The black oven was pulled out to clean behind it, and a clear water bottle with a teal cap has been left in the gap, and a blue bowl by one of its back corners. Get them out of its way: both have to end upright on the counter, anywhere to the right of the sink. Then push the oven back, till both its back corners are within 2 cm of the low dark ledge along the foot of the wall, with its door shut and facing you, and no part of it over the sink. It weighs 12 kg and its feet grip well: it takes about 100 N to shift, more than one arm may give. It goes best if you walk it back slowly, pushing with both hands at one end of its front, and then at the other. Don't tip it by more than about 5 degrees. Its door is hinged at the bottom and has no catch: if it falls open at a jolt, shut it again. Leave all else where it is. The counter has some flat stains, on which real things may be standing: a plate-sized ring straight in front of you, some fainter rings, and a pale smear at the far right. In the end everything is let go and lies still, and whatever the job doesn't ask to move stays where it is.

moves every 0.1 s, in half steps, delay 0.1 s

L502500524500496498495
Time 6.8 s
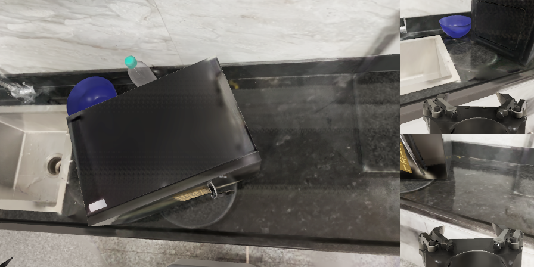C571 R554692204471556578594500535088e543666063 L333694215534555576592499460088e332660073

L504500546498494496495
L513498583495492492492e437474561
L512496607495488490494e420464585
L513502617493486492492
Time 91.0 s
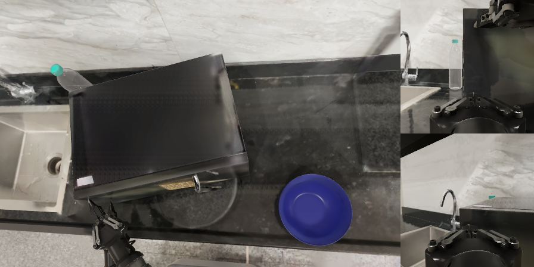C571 R394666260438500578578501562000e525699190 L394699260488499599599500512000e356721111

R513504509e508490505 L499508510
R512504505e510488505 L499508512e504504506
R508504503502502498500 L501506508
R506502500 L501508512e506504506
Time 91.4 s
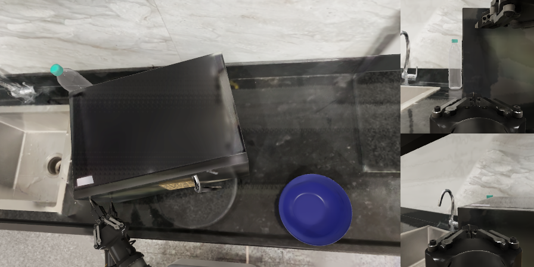C571 R395667260439500579579501561000e526698191 L394698260487499599599500513000e356721111

L501508510
L503510512e508506505
L503508508
L503510512e510506505
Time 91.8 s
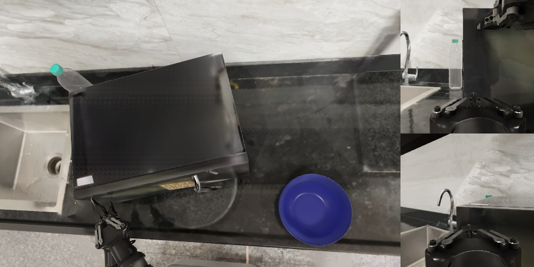C571 R396667260439500579579501561000e526697191 L394698260487499599599500513000e356721111

L503508510
L505510512e512506503
L503508510e512506499
L507512511e514506503
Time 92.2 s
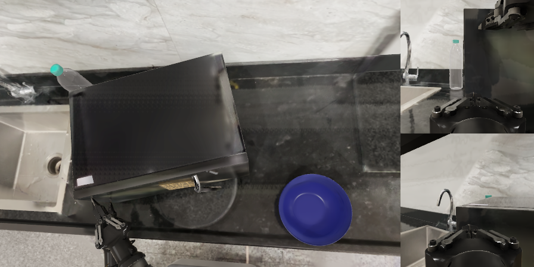C571 R396667260439500580580501561000e526697191 L394698260488499599599500512000e356721111

L501508508
L501510512e506504506
L501508508
L503510512e506504506
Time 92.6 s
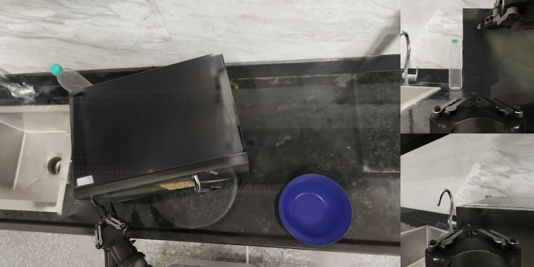C571 R396667260439500580580501561000e526697191 L394698260487499599599500513000e357721111

L503508510
L501508508
L500508506
L500508506
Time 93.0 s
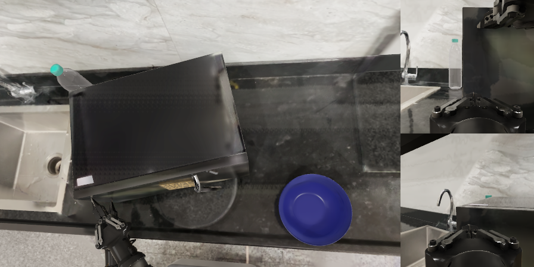C571 R396667260439500580580501561000e526698191 L394698260487499599599499513000e357721111

L501508508
L501508508
L501508510
L501508512
L499508514
L499508516
L499508518
L500508522
L498508524
L498508526
L498508526
L498508526
L498508526
L498508526
L498508526
L498508526
L498508526
L498508526
L498508526
L498508526
L498508526
L498508526
L498508526
R494502494 L498508526
R489504489500502500500 L498508526
R489502493 L498508526
R496500500 L498508526
R503498508 L498508526
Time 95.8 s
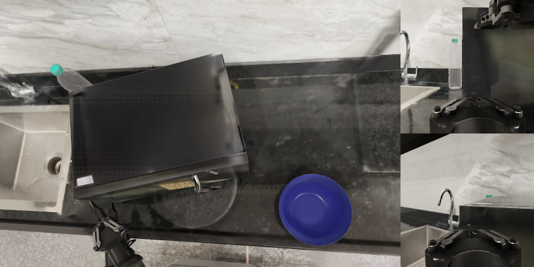C571 R395667259440500580580501560000e525698191 L394698260487499599599499513000e357721111

R503498510 L498508526
R505498512 L498508526
R505500512e507486508 L498508526
R505498512e507486508 L498508526
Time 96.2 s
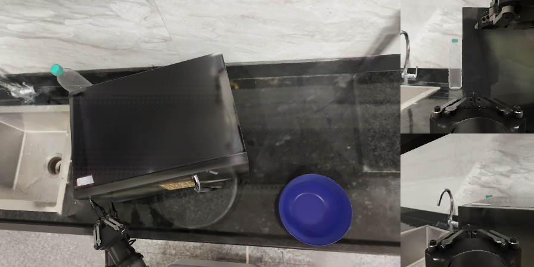C571 R395667260440500580580501560000e525697191 L394698260487499599599499513000e357721111

R505498512 L498508526
R507498513 L498508526
R507498517 L498508526
R510498519 L498508526
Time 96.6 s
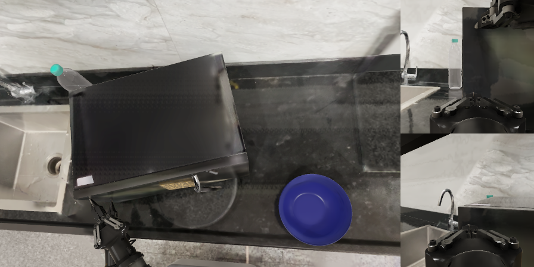C571 R395667260439500579579501561000e526696192 L394698260487499599599499513000e357721111

R512498523 L498508526
R512498523 L498508526
R510498523 L498508526
R510498525500506500500 L498508526
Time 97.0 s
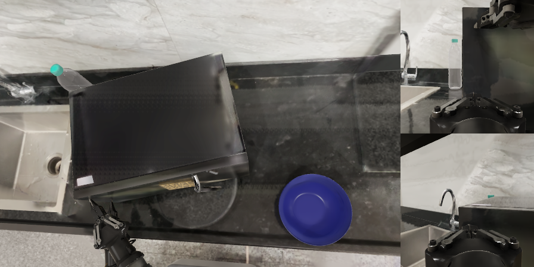C571 R394667260438500578578501562000e526696192 L394698260487499599599499513000e357721111

R510498527500506500500 L498508526
R510500527500508500500 L498508526
R510500525500508500500 L501512534e512514529
R510500527500508500500 L498504522
R508500523 L500510528e514512523
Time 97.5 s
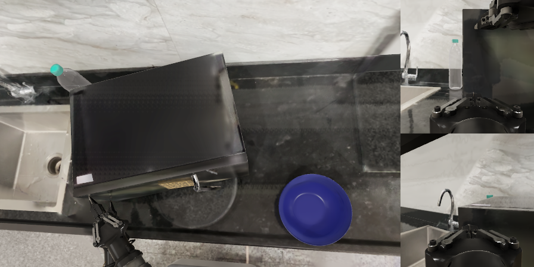C571 R394667261439500579579501561000e525696193 L394699261488499599599500512000e356721111

R510500523 L497506518
R510500521 L499506516e509508511
R508500521 L499506512e511508507
R508500523 L502508520e515510513
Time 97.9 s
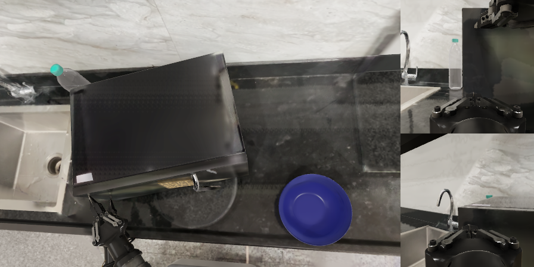C571 R394667262440500580580501560000e525696193 L394699262488499599599499512000e357721112

R508500523502506500500 L497506512
R508500523502506500500 L499508516e507506513
R510502521500506500500e499490508 L499506512
R509502515e503490508 L501508516e509508511
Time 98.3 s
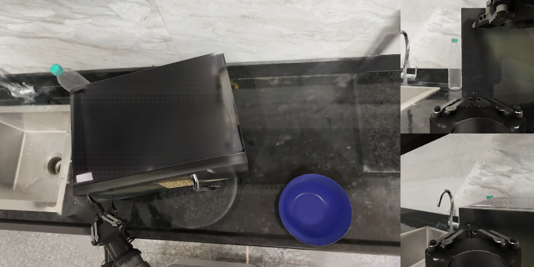C571 R393667262440499580580502560000e524696193 L394699262487499599599500513000e357722112

R511502513 L501508510
R511504509 L501510514e511508511
R510504505 L501508510
R508504501500502498500 L503510514e513508509
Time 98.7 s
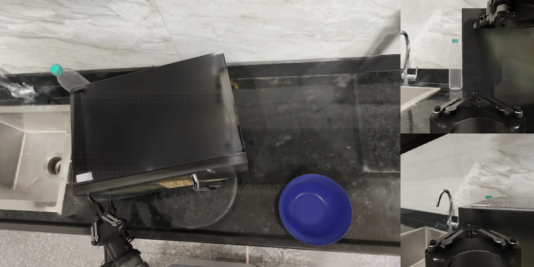C571 R394667262441500581581501559000e524695194 L393698261487498599599500513000e357722113

R506502502 L503510516e513508511
L499506510
L499506508
L499506508
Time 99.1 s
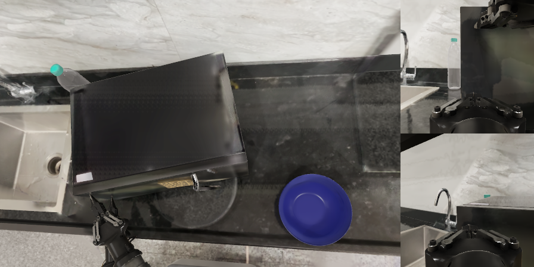C571 R395667262441500581581501559000e525695194 L394699262487499599599499513000e357722113

L499506508
L499506508
L499506508
L499506508
L499506508
L499506508
L499506508
L499506508
L499506508
L499506508
L497506512
L497506514
L497506518
L496506520500502500500
L496506524
L496506528498504500500
L496506528
L496506528
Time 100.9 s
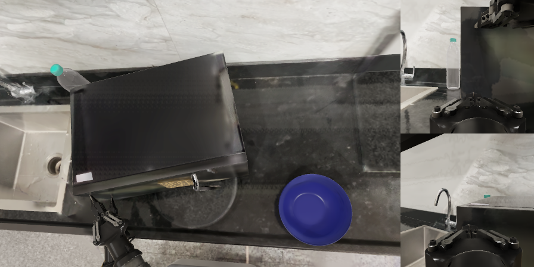C571 R395667262441500581581501559000e525695194 L394699262489499599599499510000e356721112

L496506526
L500500500500500500500
L500500500500500500500
L506506500
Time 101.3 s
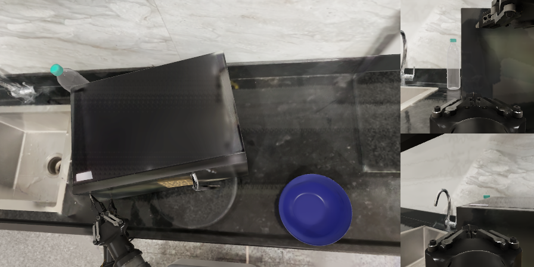C571 R395667263441500581581501559000e525695194 L394699261490499599599499510000e356721112

L505506510
L502504502
L502504502
L502504502
hold
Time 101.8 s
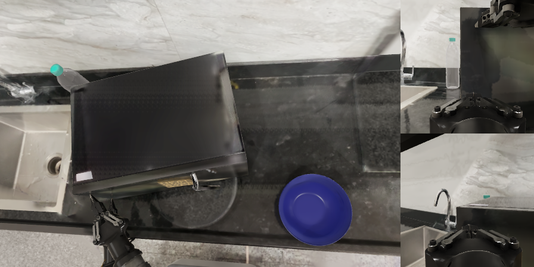C571 R395667263441500581581501559000e525695194 L394699262490500599599499510000e356721112

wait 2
L496504502
L494508504
L492504507
L494502506
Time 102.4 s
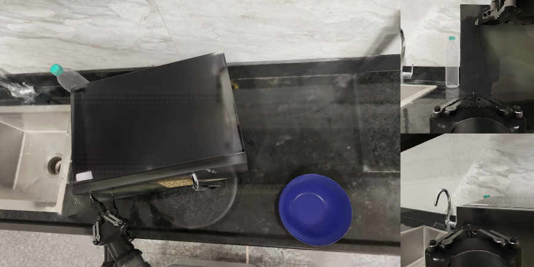C571 R395667263441500581581501559000e525695194 L394700262490500600600499510000e356721112

L494498506
L494500506
L495498508
L495498510
L493498513
L493500515
L491500517
L492498521
L490498523
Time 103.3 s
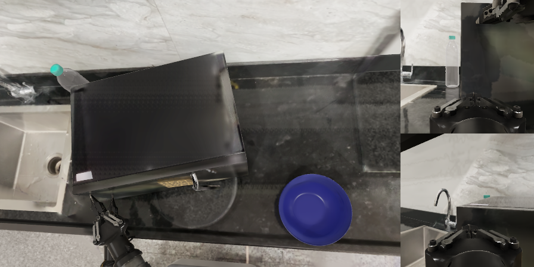C571 R395667263441500581581501559000e524695194 L394700263491500600600499509000e355721112

L490500527
L488498529
L488498531
L489498533
L488500531
L488498531
L489498533
L488498531
L488498531
L488500531
L488500531
L488498531
L488498531
L488498531
L488500531
L489498533
R494502496 L488498531
R487504493500502500500 L488500531
R490502497 L488500531
R498500502 L488498531
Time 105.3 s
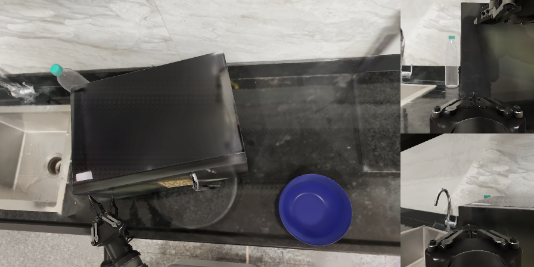C571 R393667262442500581581501558000e523695194 L394700263491500600600499509000e355721112

R505500508 L488498531
R505498510 L488500531
R505496512 L488500531
R507494511 L488498531
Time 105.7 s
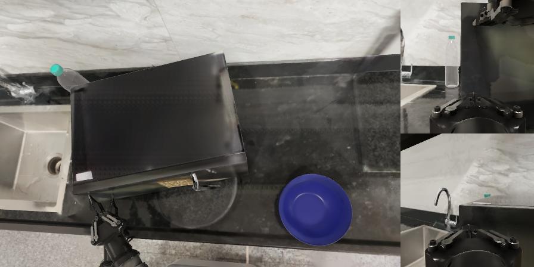C571 R394668263442500581581501558000e523695194 L394700263491500600600499509000e355721112

R507496509 L489498533
R509496513 L488498531
R509496515 L488500531
R511494517 L488500531
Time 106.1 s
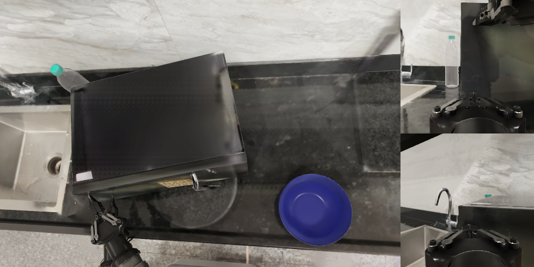C571 R393668263441500581581501559000e524695194 L394700263491500600600499509000e355721112

R514494521 L489498533
R516494523 L488498531
R514494523 L488500531e508512527
R514496525502506500500 L487496543
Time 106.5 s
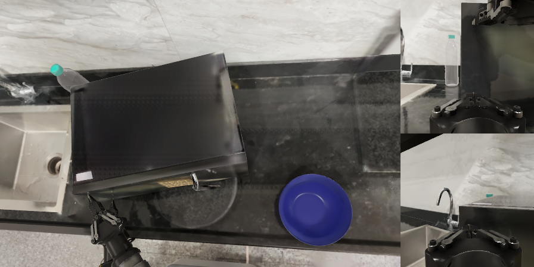C571 R394667264440501580580501560000e524695195 L394701262491501600600498509000e355720112

R510496519502506500500 L487492537e509514533
R510496521502506500500 L488494523
R505496516e501490508 L486492527e508510523
R507498515e501488508 L487492517
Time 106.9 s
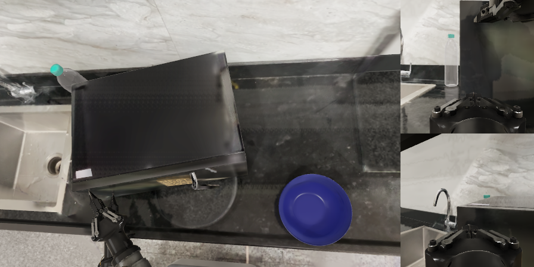C571 R394667265442500581581501558000e524694195 L394701264491501600600498509000e355721114

R505498514 L488492521e507508517
R507498515 L489492515
R507498515500504500500 L487490519e507508515
R505498516 L489494513
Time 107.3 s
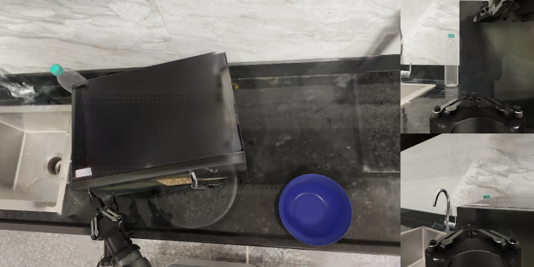C571 R393667265442500581581501558000e523693196 L394701265491501600600499509000e355721115

R505498516 L487490517e507508513
R507500517 L489494511
R507500517500506500500 L487490515e509506511
R508500519500506500500 L491492509e508506505
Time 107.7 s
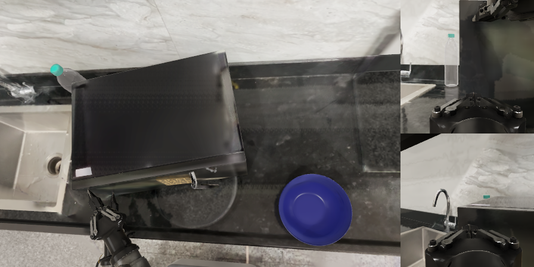C571 R393667266442500581581501558000e523693196 L394701265491501600600498509000e355721115

R507500515e501490508 L487490515e509506509
R509500511e506488506 L489492509
R511500507 L483490517e507506513
R510502503 L487494511
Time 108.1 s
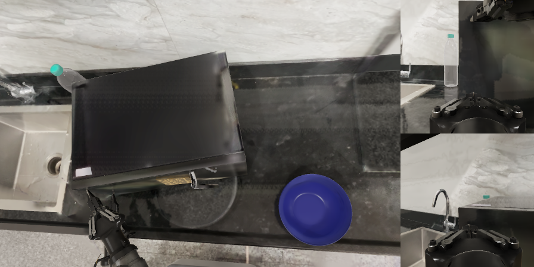C571 R393667266443500582582501557000e522693197 L394701265491501600600499509000e355722115

R508502501502502500500 L487492513e509506507
R506502498 L489494509e508504503
R504502496 L487492513e509506507
R502500496 L489494507
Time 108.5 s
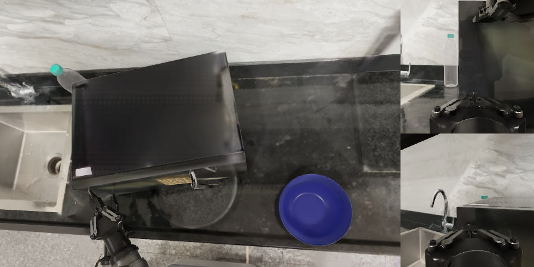C571 R393667266444499583583501556000e522693197 L394701265492501600600498508000e355722115

L485492513e505504510
L487494509
L485492511e505504508
L489494507
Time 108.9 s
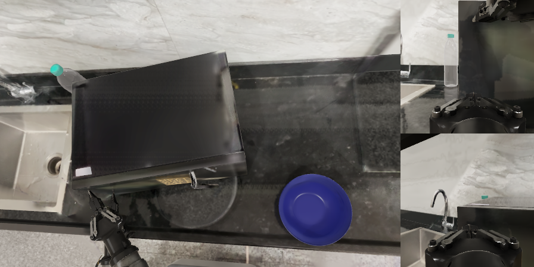C571 R393667265444499583583501556000e522693197 L394701265491501600600498509000e355722115

L485492511e505504508
L487494507
L481490514e505506510
L487492509
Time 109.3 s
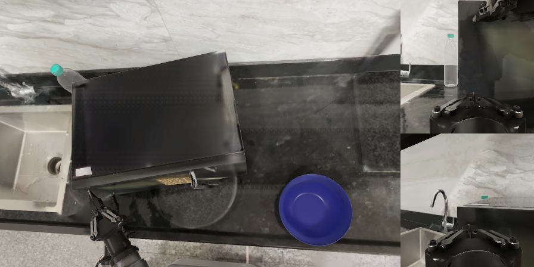C571 R394667265444499583583501556000e523693197 L394701266491501600600499509000e355722115

L487492511e507504508
L489494507
L487492511e507504508
L489494507
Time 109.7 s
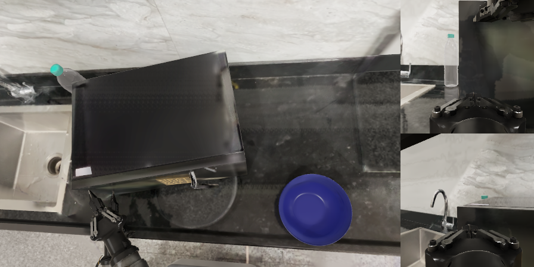C571 R394667265444499583583501556000e523693197 L394701265492501600600498509000e355722115

L485490513e507506509
L489492509
L489494507
L489494507
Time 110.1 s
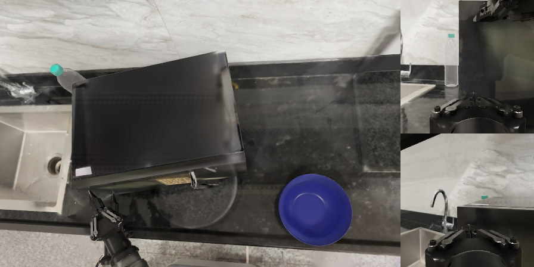C571 R394667265444499583583501556000e523693197 L394701266491501600600499509000e356722115

L491494507
L491494507
L489494507
L489494509
L489494513
L489494515
L487494517502500502500
L488494521
L488494525
L488494527502500500500
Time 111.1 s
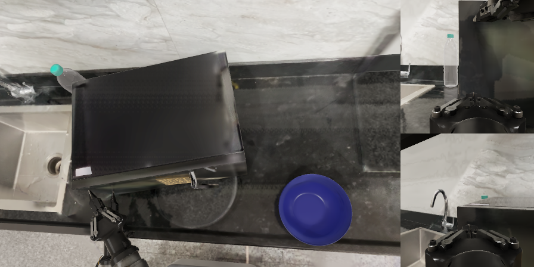C571 R394667265444499583583501556000e523693197 L394701266492501600600499508000e355721115

L486494529
L486494529
L486494529
L486494529
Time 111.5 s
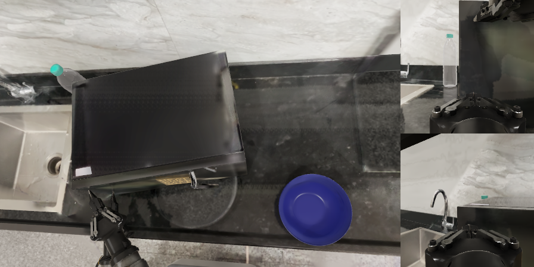C571 R394667265444499583583501556000e522693197 L394701266493501600600498507000e355721115

L486494529
L486494529
L486494529
L486494529
L486494529
L486494529
L486494529
L486494529
L486494529
L486494529
R494502498 L486494529
R488504495 L486494529
R490502499 L486494529
R496500504 L486494529
R501500508 L486494529
R503498510 L486494529
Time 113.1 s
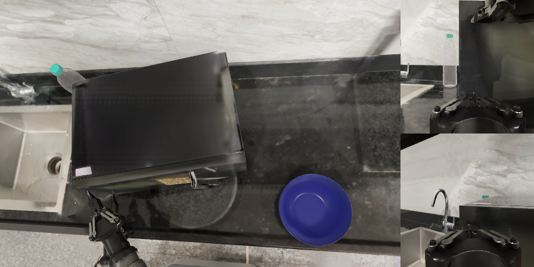C571 R392668265444499583583501556000e522693197 L394701266493501600600498507000e355721115

R503496510 L486494529
R505496512 L486494529
R503496510 L486494529
R505496512 L486494529
